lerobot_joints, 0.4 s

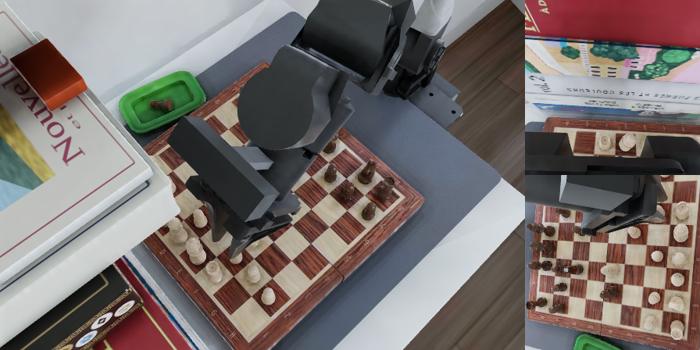R joints 12 76 42 -5 9 6, 350 53 73, 78 1 -63, 3 -100 2, 22. Camera 438 209 573, -30 -34 -89, -75 66 -1
{"j1.pos": 12.4, "j2.pos": 76.3, "j3.pos": 41.7, "j4.pos": -4.7, "j5.pos": 9.3, "j6.pos": 5.9, "grip.pos": 30}

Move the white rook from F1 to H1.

{"j1.pos": 13.5, "j2.pos": 76.8, "j3.pos": 40.1, "j4.pos": -0.2, "j5.pos": 10.7, "j6.pos": 7.5, "grip.pos": 29}
